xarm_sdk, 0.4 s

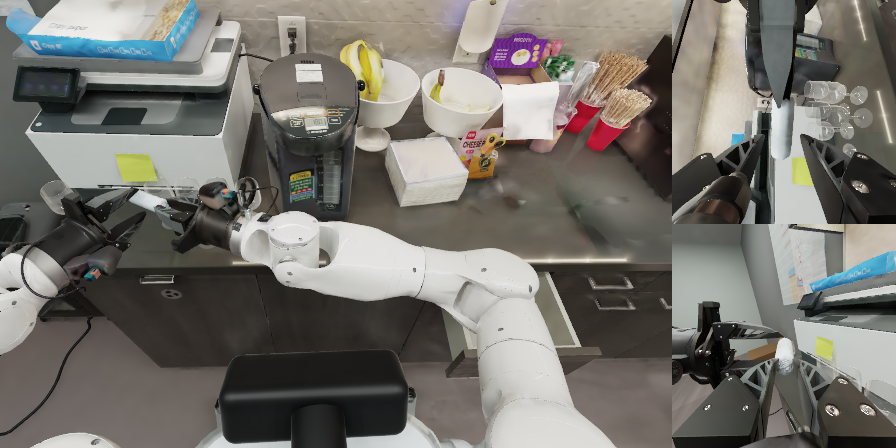R 436 262 249, 44 89 -10, 87 -45 -19, 13. L 439 314 249, 87 -44 -20, -23 1 -97, 43. Camera -5 1 756, 61 -6 -79, -5 -100 4
right.set_servo_cartesian([435.9, 262.0, 249.0, -116.3, -77.4, -0.4])
right.set_gripper_position(126)
left.set_servo_cartesian([438.9, 313.6, 248.9, -101.9, -5.4, -115.7])
left.set_gripper_position(422)

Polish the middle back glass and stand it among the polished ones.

right.set_gripper_position(0)
left.set_servo_cartesian([454.2, 303.7, 247.3, -101.7, -5.6, -116.1])
left.set_gripper_position(428)
